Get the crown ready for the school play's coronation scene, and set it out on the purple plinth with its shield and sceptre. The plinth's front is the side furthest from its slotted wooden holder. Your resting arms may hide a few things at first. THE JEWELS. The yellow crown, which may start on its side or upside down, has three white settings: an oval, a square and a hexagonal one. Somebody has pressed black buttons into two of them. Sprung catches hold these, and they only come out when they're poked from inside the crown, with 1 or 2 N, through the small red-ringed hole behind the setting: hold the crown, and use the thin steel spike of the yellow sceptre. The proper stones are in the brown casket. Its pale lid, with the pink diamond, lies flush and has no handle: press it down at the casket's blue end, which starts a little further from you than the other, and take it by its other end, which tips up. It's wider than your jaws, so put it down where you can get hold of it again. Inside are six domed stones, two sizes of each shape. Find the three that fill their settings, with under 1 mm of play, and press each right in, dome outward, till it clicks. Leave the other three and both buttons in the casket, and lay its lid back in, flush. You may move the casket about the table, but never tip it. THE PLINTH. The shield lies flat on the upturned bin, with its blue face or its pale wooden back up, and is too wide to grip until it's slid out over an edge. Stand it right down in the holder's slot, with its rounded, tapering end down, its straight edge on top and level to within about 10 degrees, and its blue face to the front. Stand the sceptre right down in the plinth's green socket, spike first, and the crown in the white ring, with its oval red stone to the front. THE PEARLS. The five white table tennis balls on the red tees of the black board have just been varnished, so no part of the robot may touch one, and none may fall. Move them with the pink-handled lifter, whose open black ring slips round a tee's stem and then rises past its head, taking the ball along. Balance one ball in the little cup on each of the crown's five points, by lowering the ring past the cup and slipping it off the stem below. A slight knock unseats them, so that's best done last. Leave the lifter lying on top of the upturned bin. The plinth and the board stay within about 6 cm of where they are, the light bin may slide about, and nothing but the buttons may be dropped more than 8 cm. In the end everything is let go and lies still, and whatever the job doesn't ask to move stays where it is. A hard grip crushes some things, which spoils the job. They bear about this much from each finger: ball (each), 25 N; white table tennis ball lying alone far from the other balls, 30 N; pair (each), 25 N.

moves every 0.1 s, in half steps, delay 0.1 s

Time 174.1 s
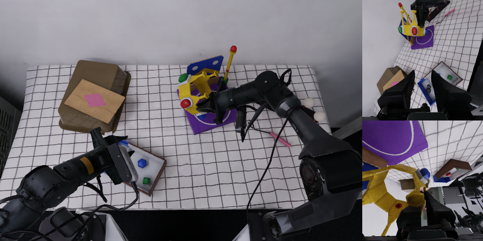C566 R518668333429570506489498401005 L464650294542572556542539418036

R524524530522486479497 L442510463488484508500
R529528533527480475497 L439508459488482508500
R535534534529472469497 L455508469490486507500
R538536533529470469497 L472506483495492506500
R539536535529468469497 L485502495
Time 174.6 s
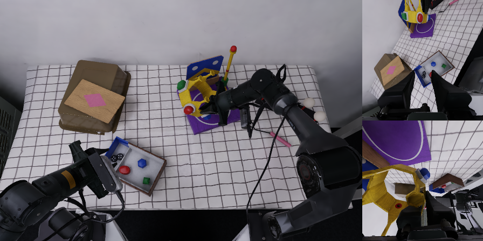C566 R523673333441580501510509401005 L456651288535576555549534420036

R541534536529468469497 L493502497
R542530539530468467497 L495500498
R544528539530468467497 L494500499
R545526542529466469497 L494500499
R546526545529466469497
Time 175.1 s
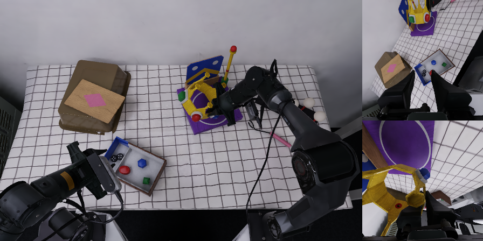C566 R530679334458591499539517409005 L456651288534576555549535420036

R547524547527464468497
R548520550527464468497
R548518550526464468497
R549516551525464469497
R549512553525464469497
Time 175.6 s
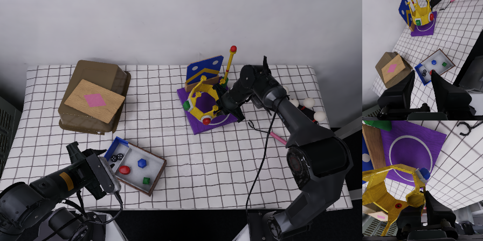C566 R538682337478598500564514425005 L456651288534576555549536420036

R550510555524462467497
R544512557520464470497
R541516556517468472497
R529514548515478481497
R519518541511486490497
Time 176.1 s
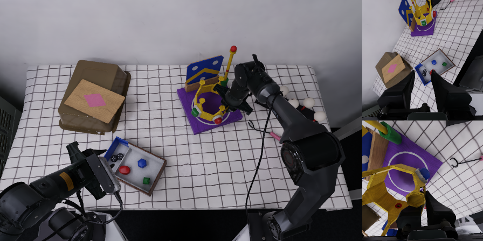C566 R545685341495600502580505441005 L456651288534576555549536420036

R510518537507492494497
R505520537506496496497
R506520536506498496497
R507520534507498499497
R506518531505498498497
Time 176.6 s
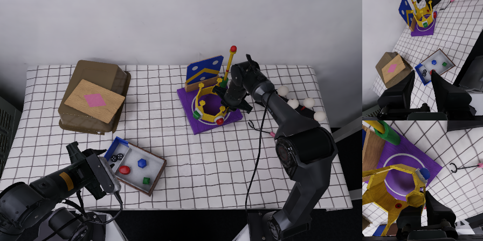C566 R545689343499600499582501443005 L456651288534576555549536420036

R506516531507498499497
R506512531507498499497
R507508529509498500497
R507504529509498500497
R507502529509498500497
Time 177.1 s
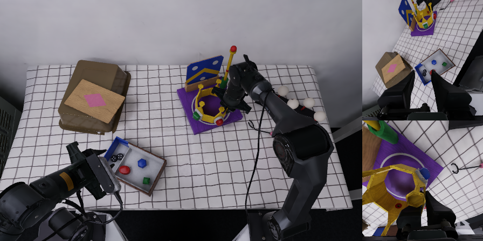C566 R545690343499600498582500443005 L456651288534576555549536420036

R507502527509498500497
R507502527509498500497
R505502524509498500497
R503502519508500501497
R502500514506500501497
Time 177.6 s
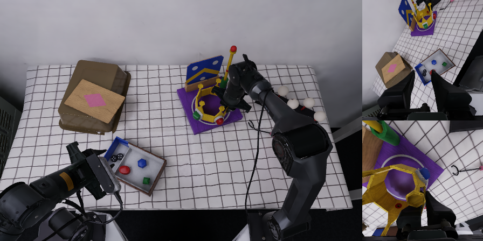C566 R546691345500600500583500444005 L456651288534576555549536420036

R502500510
R502500505
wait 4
R501506503
R505512504498502499497
R505516504
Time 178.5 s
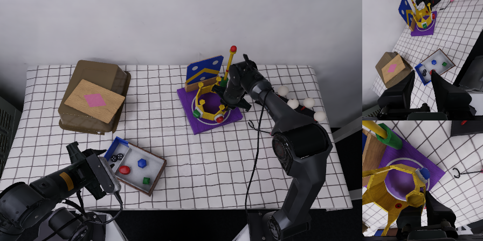C566 R546692346500600501583501444005 L456651288534576555549536420036

R505516502
R503516503496502498497
R504516502
R503512499
R503506499
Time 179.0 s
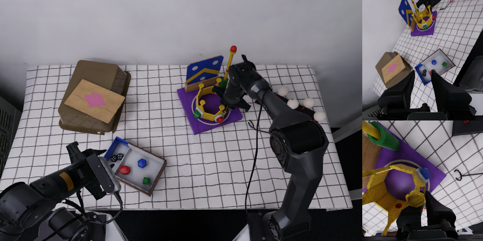C566 R547695347500600500582500443005 L456651288534576555549536420036

R501502498500500500514
R501502498500500500509
hold
R502500496
R502500496
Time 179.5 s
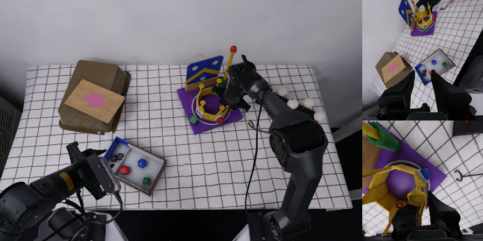C566 R547695347500600500582500443013 L456651288534576555549536420036

R502502496
R500500496
R500500496
hold
hold
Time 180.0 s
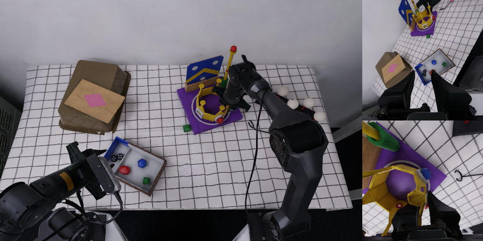C566 R547695347500600500582500443013 L456651288534576555549536420036

hold
R496480494 L521498516495504502500
R491460491501498503500 L542494534489508506500
R492444494507498503500 L558496551485510509500
R495436498511498505500 L568498557483510508500
R495434502515498507500 L571502561483510508500
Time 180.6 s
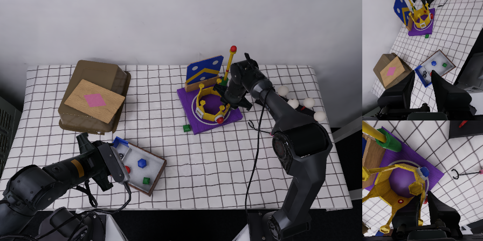C566 R547688347499600504582503443013 L462651295531582548543532416036

R496454500511498505500 L555500544488508503500
R492468499507494503500 L555510543489508504500
R487478499505488502500 L561520545487510505500
R487478499504484500500 L570522554486510507500
R489484500504486502500 L554516540490508502500
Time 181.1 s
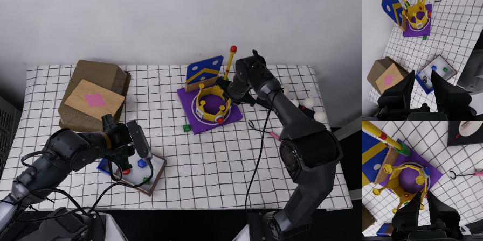C566 R546680348497599510585508448013 L474655306527590535536524410036

R487486501504484502500 L553524537490506502500
R486486502504480500500 L559530540488508503500
R483486503504478500500 L568540548487508505500
R483488503502482501500 L552530535490506502500
R483488503503482499500 L550536531490506502500
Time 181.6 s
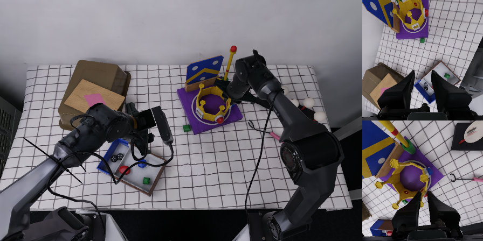C566 R545679348497599512591508458013 L482662313524593527533519407036

R483488503504478500500 L555542534490508502500
R481490503503476499500 L564552538488508503500
R486490502503480499500 L549538527492506503500
R483490503503476499500 L546540525493506501500
R479490504503468497500 L548544526493506501500
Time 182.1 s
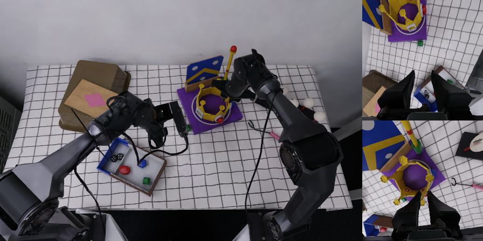C566 R543678348496599513596507473013 L491672320521596519528512405036

R477490503505460498500 L539534520493506501500
R476492500503456497500 L528518511
R476494500504456495500 L518504504
R477494498502456495500 L513500499
R475496497502456496500 L513500499
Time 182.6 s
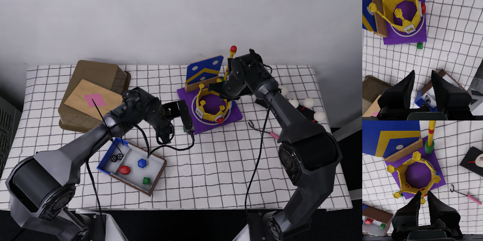C566 R541677348496599514600504499013 L494675322520597516527510404036

R477496498502456496500 L511500500
R477500496502456496500 L506500501
R476502496502456496500
R476504496500456496500
R476506496500458496500
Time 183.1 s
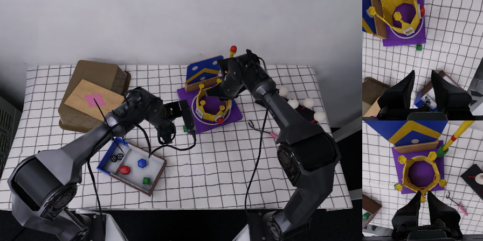C566 R538676348496599515595499532013 L495675321521597516526510404036

R476506496500458496500
R474508495500458496500
R476508496500458496504
R476510494500458496500
R476510494499460497500
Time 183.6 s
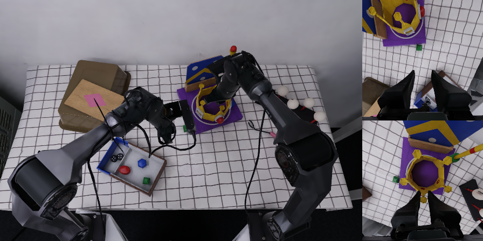C566 R536677346496599514581495558017 L495675322521597516526510404036

R476510494499460497500
R479514493497462497500
R479514493497464497500
R480516491497466497500
R480516491497466497500
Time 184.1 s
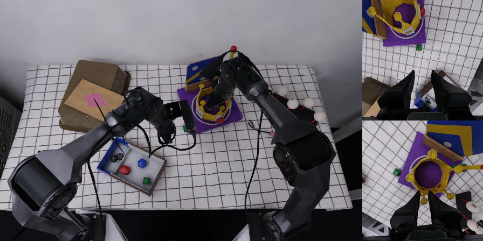C566 R534679345496599513565493575017 L495675322521597516526510404036

R481516489496468498500
R482518487495470498500
R484520486495472498500
R485522484495472498500
R485522484495474498500
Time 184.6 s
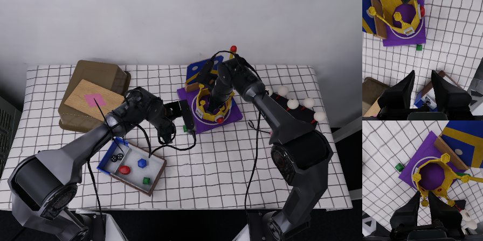C566 R533680344497599511548492587017 L495675322521597516526510404036

R484522486495476498500
R486522487495478498500
R486522487494478499500
R486522487494478499500
R486522487494478499500
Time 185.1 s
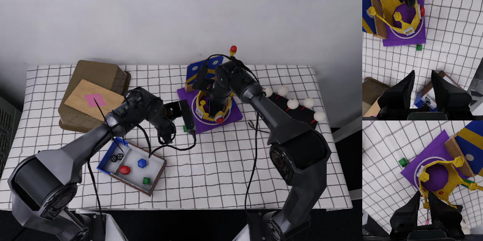C566 R532683342498600509532493594017 L495675322521597516526510404036

R488518488494486499500
R489514491496492500500
R488512492
R490510493
R490510493
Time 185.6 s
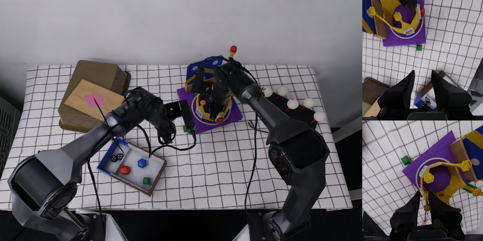C566 R532684341498600508528493596017 L495675322521597516526510404036

R492510494
R492510494
R493506497
R496502498
hold
hold
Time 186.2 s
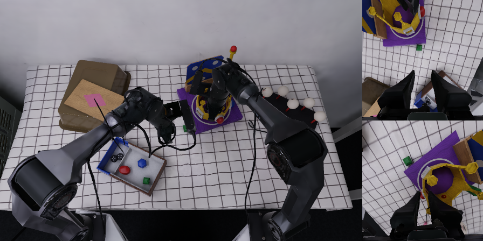C566 R531685341498600506527495596017 L495675322521597516526510404036

hold
R498516504496502498500
R498528504495502498500
R498530505495502498500
R496524505
R495518506498502499500
R495516506
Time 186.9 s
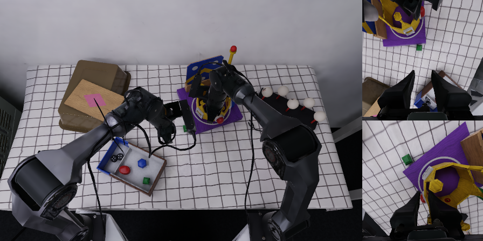C566 R531691340500600501527499596017 L495675322521597516526510404036

R498514505
R498512505
R498514505
R499516502498502499500
R499514502
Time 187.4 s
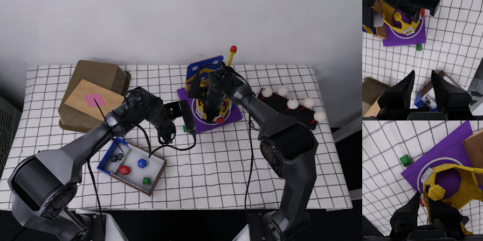C566 R530694341500600501527499596017 L495675322521597516526510404036

R500508500
hold
hold
hold
R499498502500502500484
R499498502500502500484
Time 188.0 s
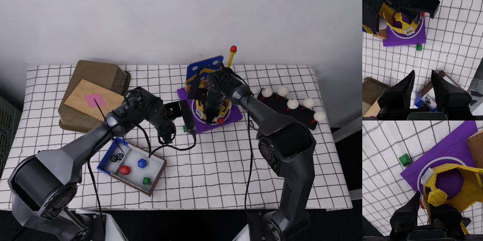C566 R530695341500600500527499596004 L495675322521597516526510404036

hold
hold
hold
R500484500504500502497
R500468500
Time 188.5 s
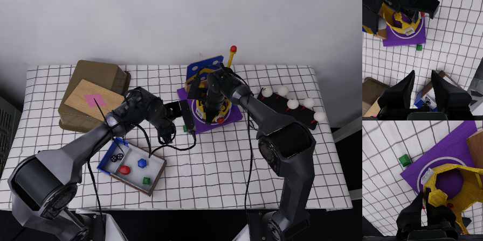C566 R530695341500600501528499596005 L495675322521597516526510404036

R500456500507498503497
R499444502509498504497
R499452502507498503497
R500466500505498502497
R500478500
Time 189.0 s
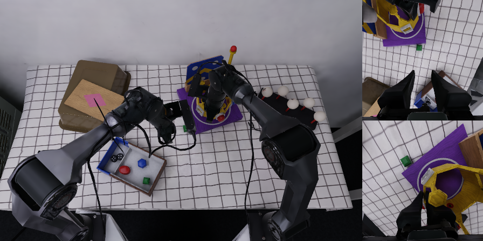C566 R530690341499600503528497596005 L495675322521597516526510404036

R500482500
R500482500
R500482500
R500486500
R500492500
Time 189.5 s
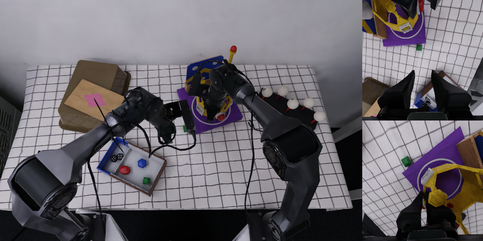C566 R530688341499600504528496596005 L495675322521597516526510404036

hold
hold
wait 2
R520506494499502497497
R540512489495504496497
R565506488498506495497
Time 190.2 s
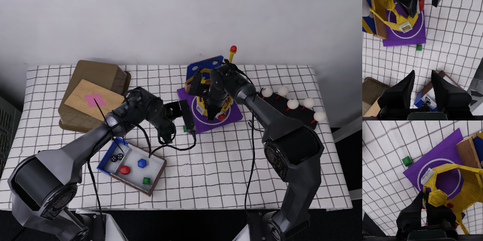C566 R531688340499600504528497596005 L495675322521597516526510404036

R586498490500510496497
R575494494503508497497
R568476509512508499497 L514514513499502497500
R564462518520508500497 L527526528500504496500
R556462521520506500497 L528528530501504494500
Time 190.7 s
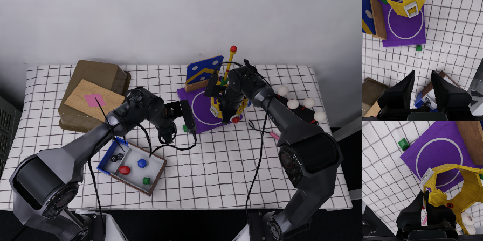C566 R546682339499600508534493594005 L497678323522596514524509403036

R544468520518504499497 L536534536500506491500
R531478518513504499497 L539536540500506489500
R524484515510502498497 L538538541500506489500
R520488514509502500497 L532534536501506492500
R517492512507502499497 L523522528502504495500
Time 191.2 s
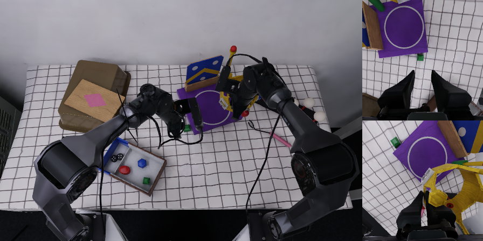C566 R550677341498599514535487593005 L504685329527595512520507402036

R512496512505502498497 L518516523502502495500
R511502509 L514514522
R509502509 L512514521502502496500
R509502509 L510512518
R509502509 L508510517502500496500
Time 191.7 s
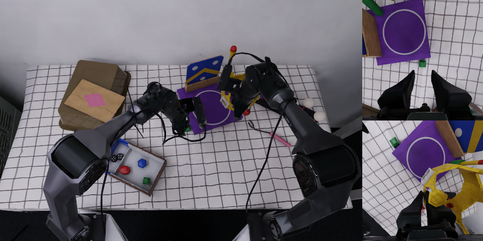C566 R551677341499599515536486592005 L508689332530595511518506402036

R509502509 L508510517
R506502507 L508510517502500496500
R503502503 L506508516
L503504512
L500500509
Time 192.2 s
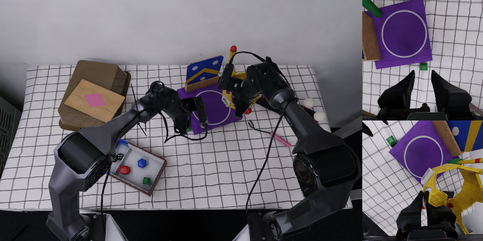C566 R552677342499599517536485592005 L509691334531595511517506402036

L499498508
L499498508
L499498506
L500500504
hold
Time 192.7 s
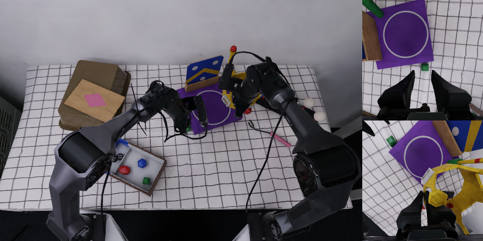C566 R552677342499599517536485592005 L509691335531594512518507402036

hold
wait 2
L502526496495502502500
L505548494490504507500
L504544495492502507500
L502544495492502507500
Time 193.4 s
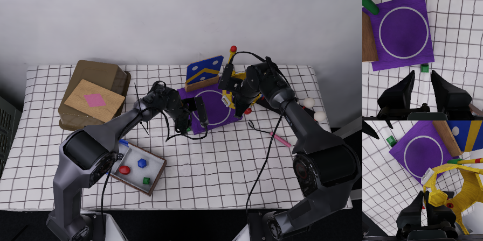C566 R552677342499599517536485592005 L510697335530595509517504402036

L501540492492502507500
L499540493494502508500
L500536491495502506500
L500524491496502505500
L501518494
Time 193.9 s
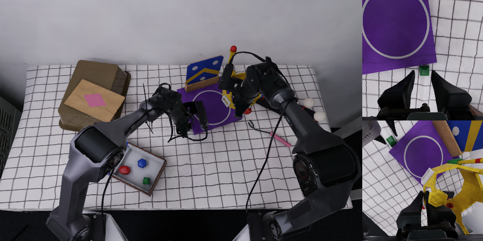C566 R552677342499599517536485592005 L510704334526596505517500401036

L502516496
L503518497
L502518495
L501520494
L501520492
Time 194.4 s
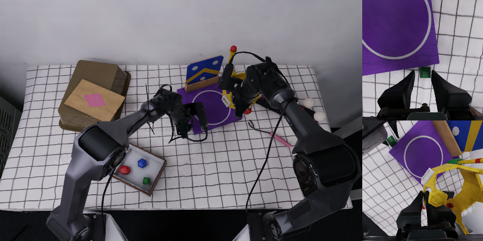C566 R552677342499599517536485592005 L510707335526596506517501401036

L500516489
L499512488
L499508488
L499508488
L499508488497502503474
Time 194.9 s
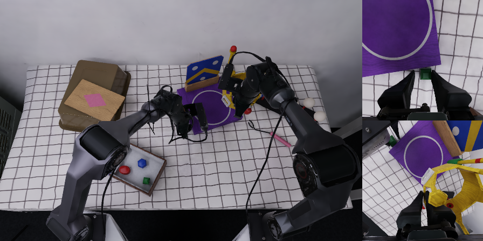C566 R552677342499599517536485592005 L510708335526596506517501401036

L499508488497502503474
L500506489498502504486
L500506489498502504486
L500504491497502503486
L499504493
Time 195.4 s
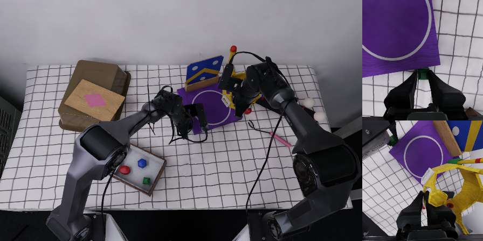C566 R552677342499599517536485592005 L510708335526596506516501401025

L496504494
L497504497
L496504498
L496504498
L496504498
L498502499
L498502499
L498502499
hold
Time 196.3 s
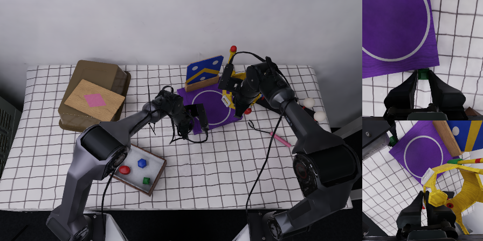C566 R552677342499599517536485592005 L511708335526596505516501401025

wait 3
L496478498
L496452498
L494426499501498498490
L495400506505498494490
R484502491498500505497 L490382507508498482490
